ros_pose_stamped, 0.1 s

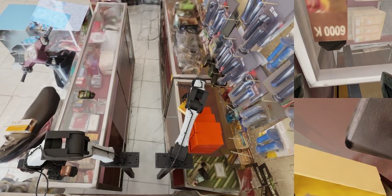R 437 -309 21, -17 13 -98, -68 -74 2, 77. L -43 444 168, 2 -14 -99, 100 -7 3, 88. Camera -154 13 1119, 51 0 -86, 2 -100 2
right_pose: {position: {x: 0.4372, y: -0.3094, z: 0.0208}, orientation: {x: -0.926, y: 0.362, z: 0.102, w: 0.030}}
right_gripper: {position: 0.0768}
left_pose: {position: {x: -0.0428, y: 0.4440, z: 0.1676}, orientation: {x: 0.729, y: 0.681, z: -0.041, w: 0.057}}
left_gripper: {position: 0.0881}

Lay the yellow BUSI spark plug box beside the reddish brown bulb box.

right_pose: {position: {x: 0.4732, y: -0.2709, z: 0.0701}, orientation: {x: -0.927, y: 0.364, z: 0.083, w: 0.034}}
right_gripper: {position: 0.0559}
left_pose: {position: {x: 0.0021, y: 0.4160, z: 0.2215}, orientation: {x: 0.785, y: 0.619, z: -0.024, w: 0.014}}
left_gripper: {position: 0.0978}
